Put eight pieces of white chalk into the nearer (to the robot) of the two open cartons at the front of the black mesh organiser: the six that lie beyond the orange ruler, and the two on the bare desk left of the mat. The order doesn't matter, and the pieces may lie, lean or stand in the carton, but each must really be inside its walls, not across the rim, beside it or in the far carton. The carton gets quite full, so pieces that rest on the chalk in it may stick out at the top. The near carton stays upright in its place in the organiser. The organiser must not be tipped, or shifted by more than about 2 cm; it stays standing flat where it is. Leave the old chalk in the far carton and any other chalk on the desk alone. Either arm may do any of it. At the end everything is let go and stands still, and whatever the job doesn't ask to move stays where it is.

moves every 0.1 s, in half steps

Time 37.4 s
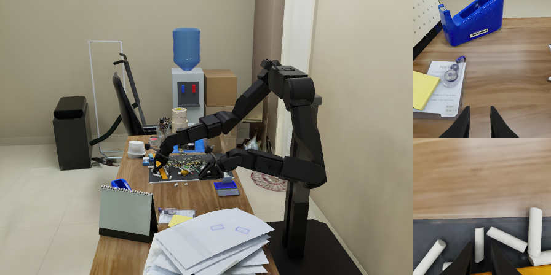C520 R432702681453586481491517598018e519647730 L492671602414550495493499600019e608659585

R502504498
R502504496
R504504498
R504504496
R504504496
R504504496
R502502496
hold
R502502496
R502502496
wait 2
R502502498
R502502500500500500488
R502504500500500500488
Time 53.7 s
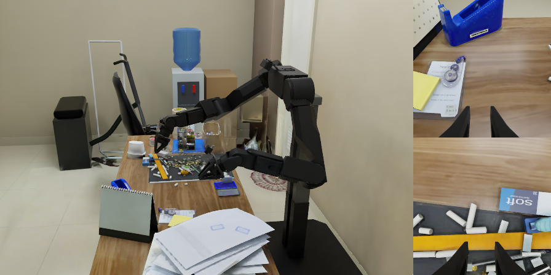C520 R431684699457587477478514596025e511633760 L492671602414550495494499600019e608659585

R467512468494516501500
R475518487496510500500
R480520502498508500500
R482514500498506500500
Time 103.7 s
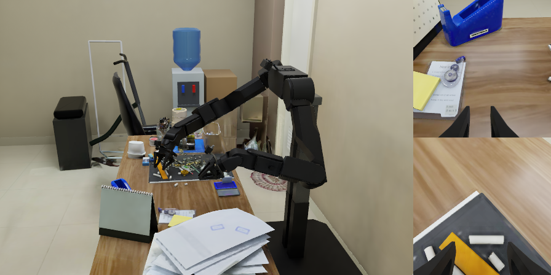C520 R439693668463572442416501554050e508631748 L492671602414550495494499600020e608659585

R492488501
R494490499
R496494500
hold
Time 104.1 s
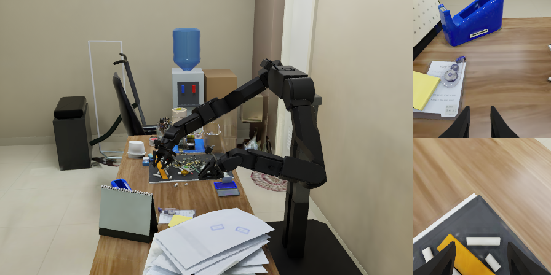C520 R438691669463572442416500554050e508630748 L492671602414550495494499600020e608659585

hold
hold
hold
hold
R498520500500500500469
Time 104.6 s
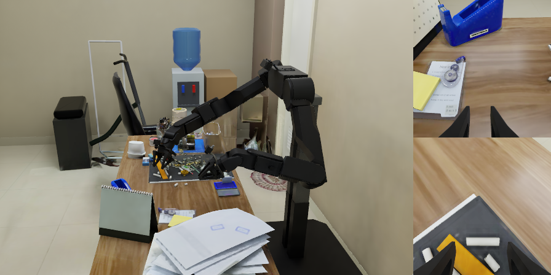C520 R438691668462572441416500554044e507630747 L492671602414550495494499600020e608659585

R496540500500500500469
R498552502502502498482
R499550506
R501536510
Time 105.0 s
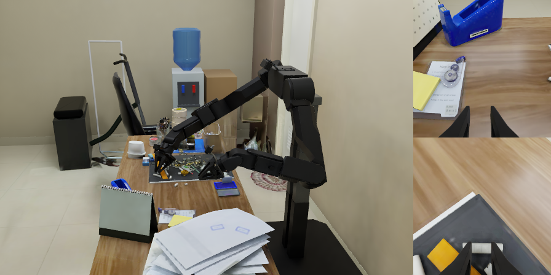C520 R437698667462571441416500554019e507630742 L492671602414550495494499600020e608659585

R503526510
R502514502
R501512494
R499510488
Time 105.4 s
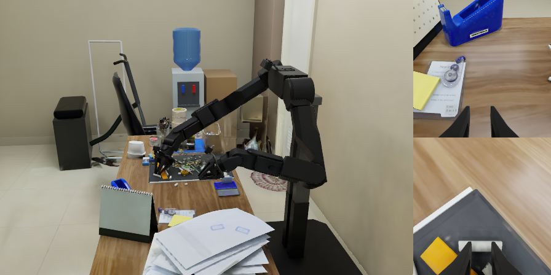C520 R437699667462572441416500554019e507630740 L492671602414550495494499600020e608659585

R495504489
R495506491
R492506495
R496508500
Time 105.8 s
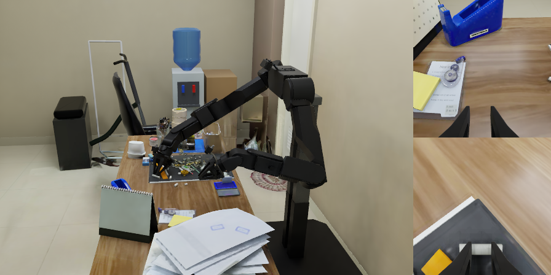C520 R436699665462571441416500554019e507628735 L492671602414550495494499600020e608659585

R500508504
R501496506
R501484506
R502460504504510496540
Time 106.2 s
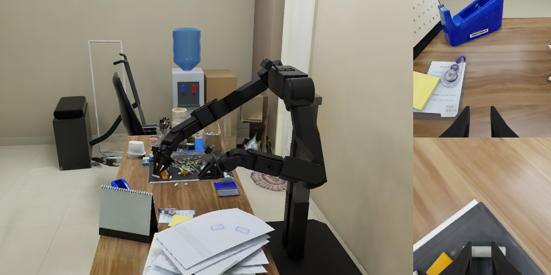C520 R436698663463573442416499554019e507628735 L492671602414550495494499600020e608659585

R496448514507522493540
R500462500499516494531
R506492485496508496511
R503514490501510494500
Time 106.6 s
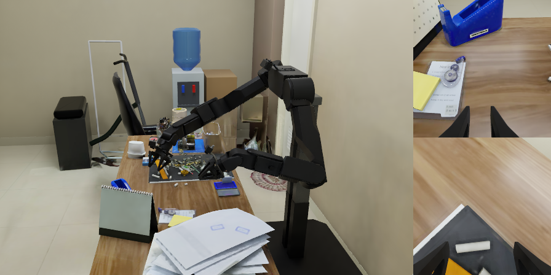C520 R434692666457577452423497564062e506628740 L492671602414550495494499600020e608659585

R508514485501506494500
R507510489498504496500
R504508502
R503510508
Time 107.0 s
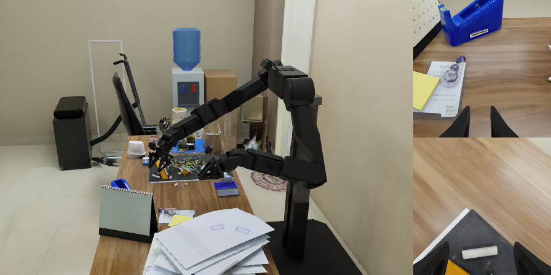C520 R434692663457577453424497565062e507628737 L492671602414550495494499600020e608659585

R503508506
R503508506
R503508506
R504508504
R504506502
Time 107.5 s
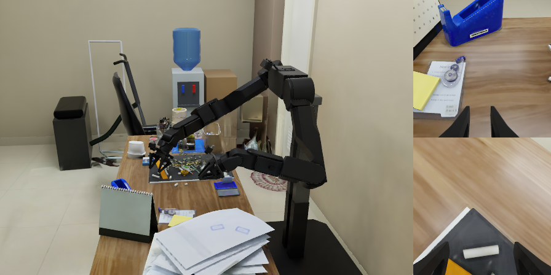C520 R435693663458577453424499565062e507628737 L492671602414550495494499600020e608659585

hold
hold
hold
hold
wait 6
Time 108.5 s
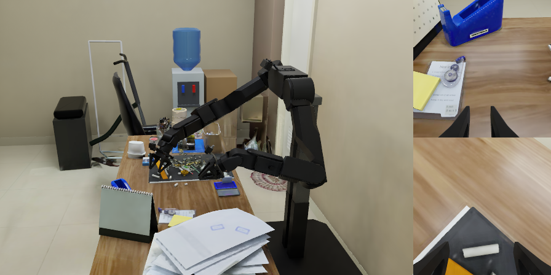C520 R435693664458578453424499566062e507629737 L492671602414550495494499600020e608659585

hold
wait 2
R502518498
R502536498
R504550500
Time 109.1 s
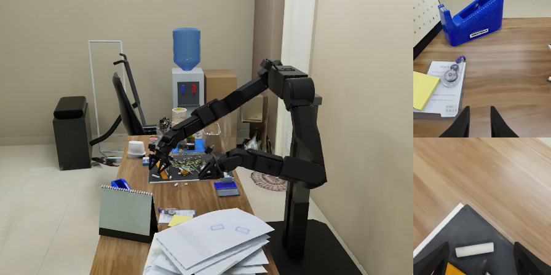C520 R434696666457577452425500567062e507629737 L492671602414550495494499600020e608659585

R509550493
R512532481
R512522483504496498500
R511520489506496499500
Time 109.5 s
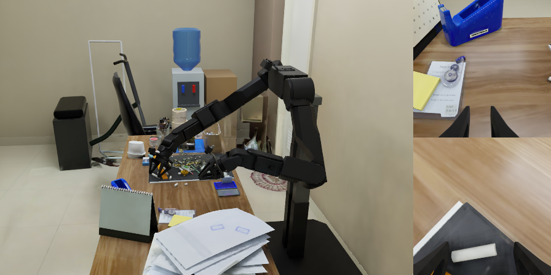C520 R434701665458576451426501567062e508629733 L492671602414550495494499600020e608659585

R508516497506498499500
R507506489
R508502485
R506502485502496500470
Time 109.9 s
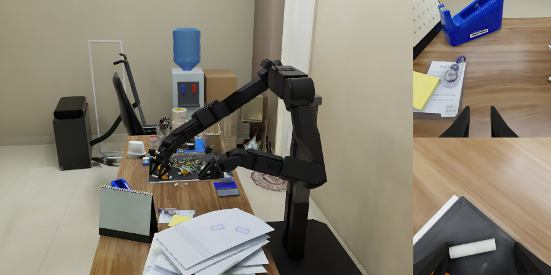C520 R434702666457577452426501567057e508629732 L492671602414550495494499600020e608659585

R506500485502496500470
R510500485502496500482
R510500483502496500490
R510502485502496500490
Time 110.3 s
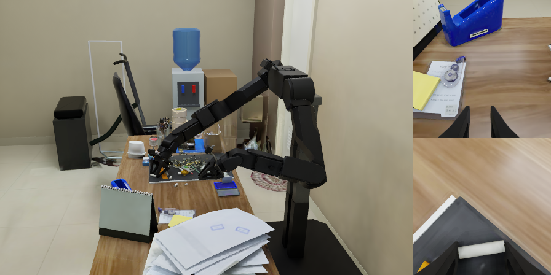C520 R434702666457577453426500568044e508629732 L492671602414550495494499600020e608659585

R509502487500496500490
R504492482498496502490
R496484483497496506490
R487476487497498506490
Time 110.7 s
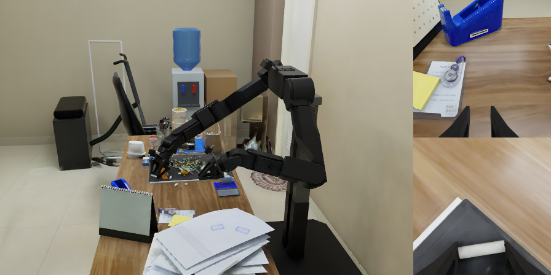C520 R434702664458577453425499566044e508629731 L492671602414550495494499600020e608659585

R483470494497500506490
R482440496
R482410498
R480416496493498507490
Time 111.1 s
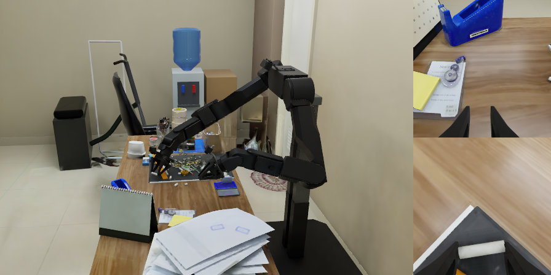C520 R435695661458577453424498565044e507629734 L492671602414550495494499600020e608659585

R475444509493500507490
R481472512
R482480514
R480482516
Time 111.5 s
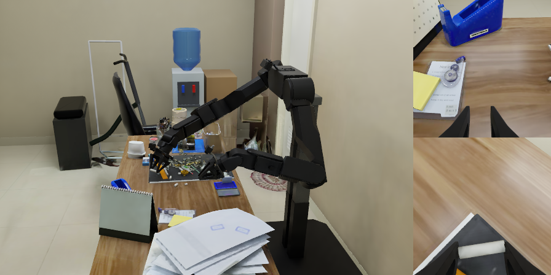C520 R435692661457576452424498564044e507628735 L492671602414550495494499600020e608659585

R480482516
R482484514
R487486509
R496494504
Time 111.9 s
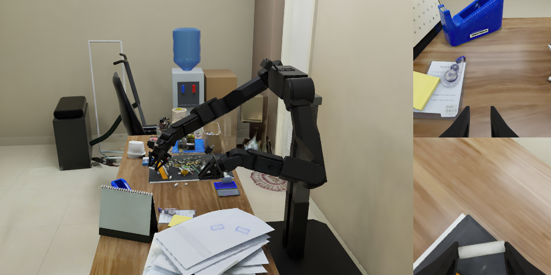C520 R432690663456576452425498566044e506627737 L492671602414550495494499600020e608659585

hold
hold
R514484520500506498490
R527468543501512494490
R542466553498512496490
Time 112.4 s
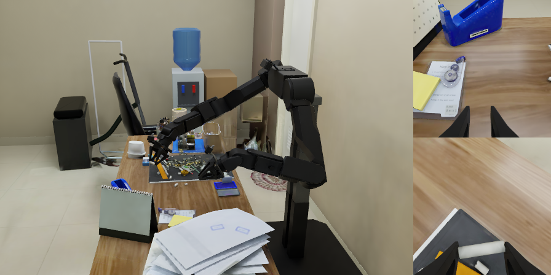C520 R433685670453577457430498572044e507628746 L492671602414550495494499600020e608659585

R553480548501510494490
R559478535499506494490
R539480510
R536486524498504496490
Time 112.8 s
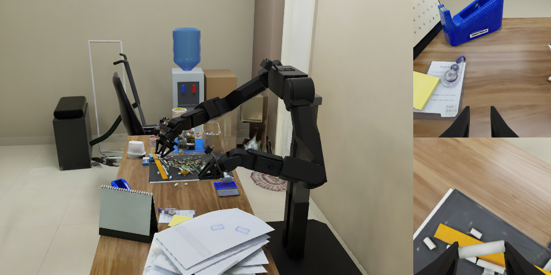C520 R439680679453579461435499576044e510632759 L492671602414550495494499600020e608659585

R539496545501512492490
R546494561501512494490
R532502542500506496490
R532500534498506496490e526522535
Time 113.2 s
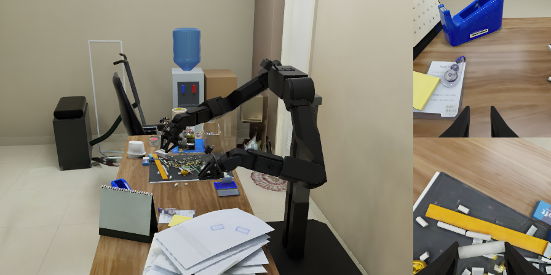C520 R444677690452581466442501582044e514634769 L492671602414550495494499600020e608659585

R537500544501510492490e530524540
R544502561501512494490
R525504551502508498490
R525502545502508498490
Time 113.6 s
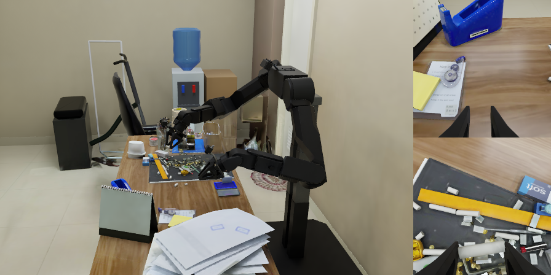C520 R449676700453583469449503586044e519636777 L492671602414550495494499600020e608659585

R533498548503510494490
R541500563503512494490
R525504551502510496490
R527504543502508496490
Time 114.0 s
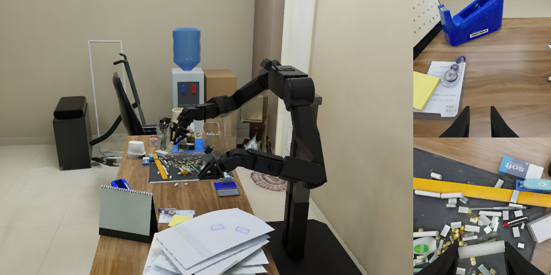C520 R454674710453585474456503590044e523636785 L492671602414550495494499600020e608659585

R533500548503510494490
R541500565503512494490
R527504551502508496490
R527504543502508496490
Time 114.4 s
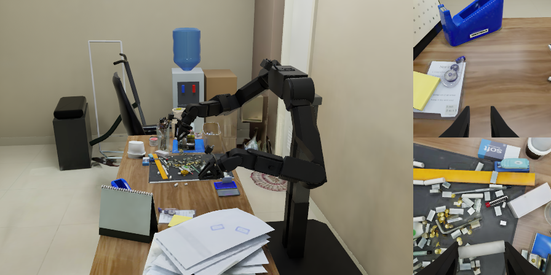C520 R459673721454586479464503593044e528635792 L492671602414550495494499600020e608659585

R533502550503510494490
R541500567503512492490
R527504551503510494490
R528502541501508494490
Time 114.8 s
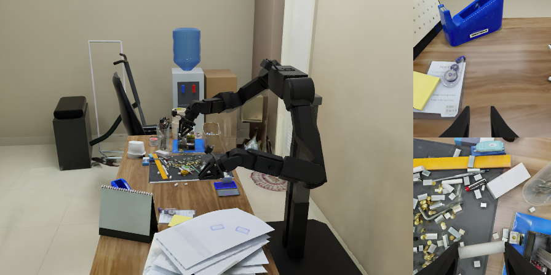C520 R463671732455588484471503596044e533633799 L492671602414550495494499600020e608659585

R535504546501510492490
R541502567503514492490
R529504549503510494490
R528504541502508496490
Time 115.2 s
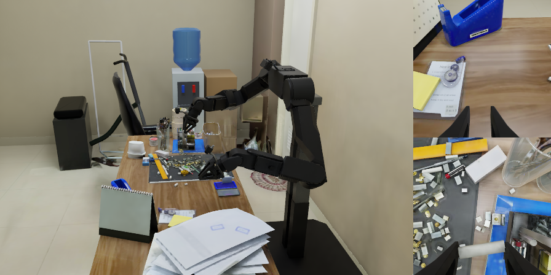C520 R467670742456589489479502598044e537631805 L492671602414550495494499600020e608659585

R533504550501510492490
R538504571503514490490
R522504555503512494490
R521506545501508494490e521476526
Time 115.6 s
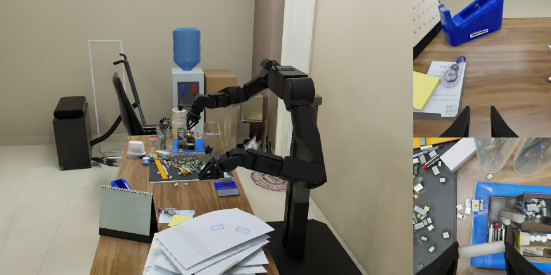C520 R472669753460591492488503599044e543627812 L492671602414550495494499600020e608659585

R522510553501510492490e525472531
R523506583507514493490
R518510554505510494490
R515518548503510494490
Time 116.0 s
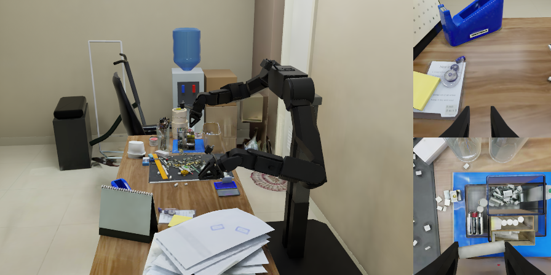C520 R475668764462592496495502600044e548621817 L492671602414550495494499600020e608659585

R512524554503512492490
R514526574505516490490
R509522561503512494490
R506536535502508496490
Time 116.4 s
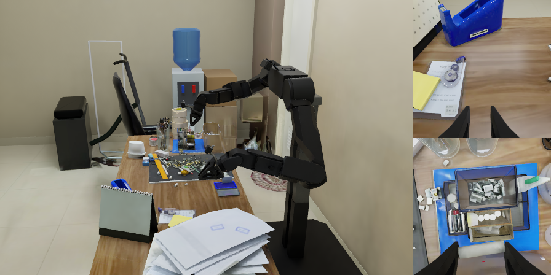C520 R476670773464593499501501600044e552619820 L492671602414550495494499600020e608659585

R506548517503504494490
R507554511501502494490
R507548509
R512546503501504494490
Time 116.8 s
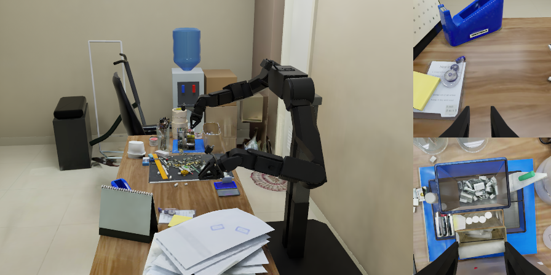C520 R476675776464593501502500600044e553620821 L492671602414550495494499600020e608659585

R506538499
R507538495
R509540495499500494490
R508540497499500494490
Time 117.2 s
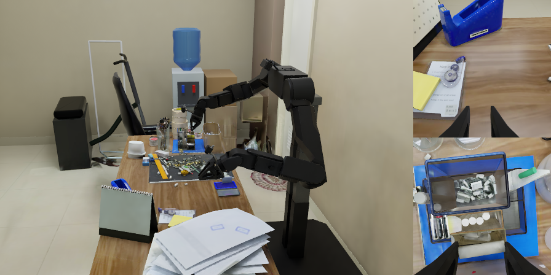C520 R476678777464593502503500600044e554621820 L492671602414550495494499600020e608659585

R506538497
R509532493
R509526491
R507524491
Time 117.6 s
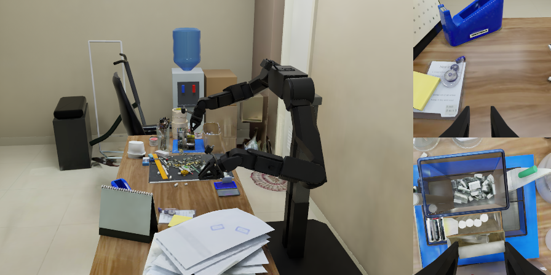C520 R476680777464593502503499600044e554622820 L492671602414550495494499600020e608659585

R507524491
R507522491
R507516495
R504508498
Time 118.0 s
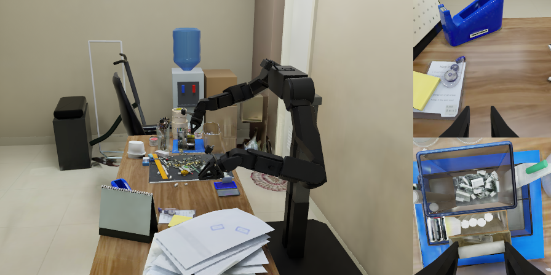C520 R477682776465594501504500600044e553623819 L492671602414550495494499600020e608659585

R502506500
R500504500
hold
hold
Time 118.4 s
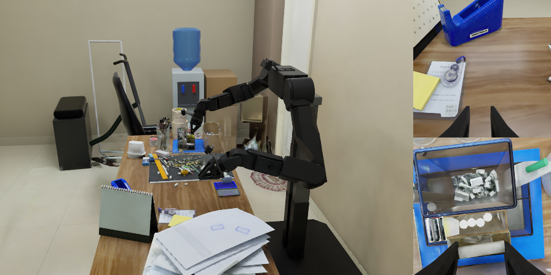C520 R477682776466594501504500600044e553624819 L492671602414550495494499600020e608659585

hold
R502500498500500500514
R500500498500500500513
R502500498500500500510
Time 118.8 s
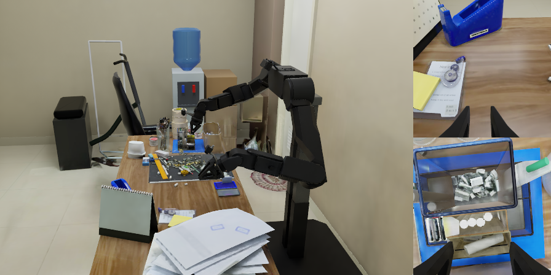C520 R477682776466594501504500600055e553624819 L492671602414550495494499600020e608659585

hold
hold
hold
R494494499
R490488499
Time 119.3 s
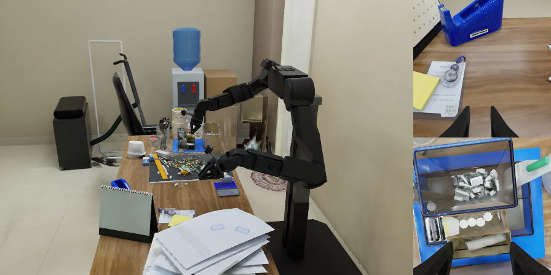C520 R477682776466594501504500600055e553623819 L492671602414550495494499600020e608659585

R489458495
R487426493500498502500
R481424468499490508500
R484438446501484512500
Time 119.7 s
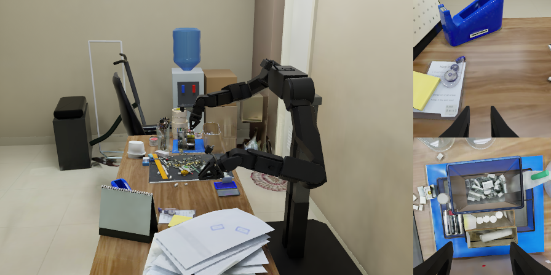C520 R476675773467595499502502600055e551622819 L492671602414550495494499600020e608659585

R493458437501482508500
R492472423497480508469
R487482414495480510469
R489488414497480508481
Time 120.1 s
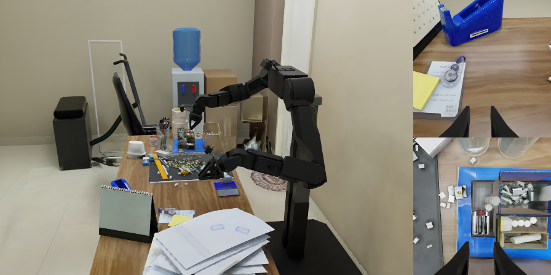C520 R475672759465593495490501599022e546624815 L492671602414550495494499600020e608659585

R490486441497484506500
R488486442497484506500
R486490440497484508500e466498478
R485494420497480508500e457504467
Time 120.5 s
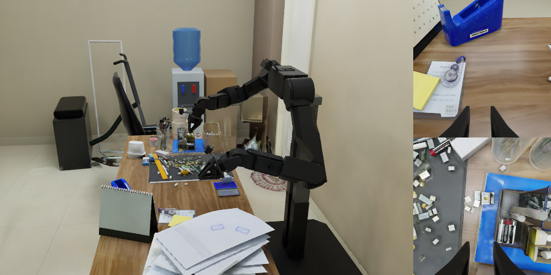C520 R474672747463592490479502598023e540626810 L492671602414550495494499600020e608659585

R490492445498486504500
R488494446497488506500
R484494442499486506500
R480498423497482506500
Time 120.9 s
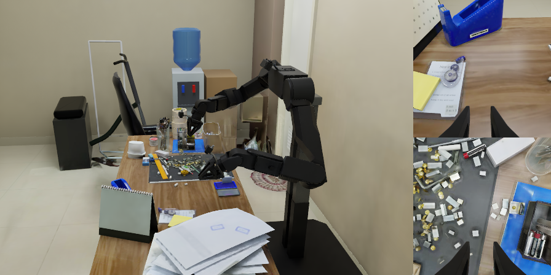C520 R474673736463592485470504595023e536628805 L492671602414550495494499600020e608659585

R482496448499488506500
R481498458499490506500
R477498449499486508500
R478498427499484508500
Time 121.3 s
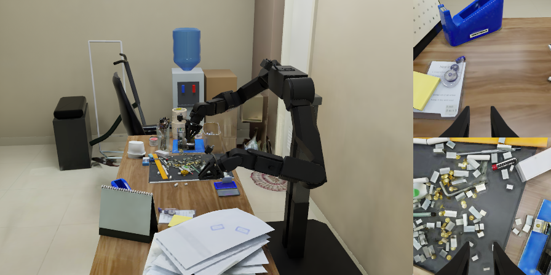C520 R473675722463591479458504591023e531632798 L492671602414550495494499600020e608659585

R484496448500490504500
R481496454500490504500
R477498449499488506500
R478500429499484508500
